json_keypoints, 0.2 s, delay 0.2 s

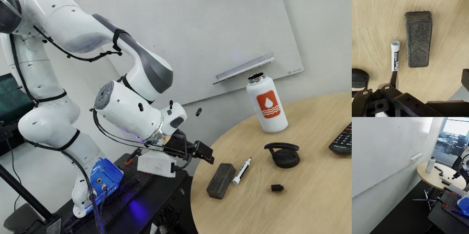R 380 203 125, -4 41 -91, -100 -8 1, 87. Camera 770 -69 430, -79 55 -28, 61 63 -48
{"arm": {"points": [384.5, 154.1, 235.0, 433.4, 206.9, 125.1, 326.9, 198.7, 125.7]}}

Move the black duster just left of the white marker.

{"arm": {"points": [383.9, 153.4, 236.7, 432.8, 206.0, 126.7, 326.3, 198.0, 127.4]}}
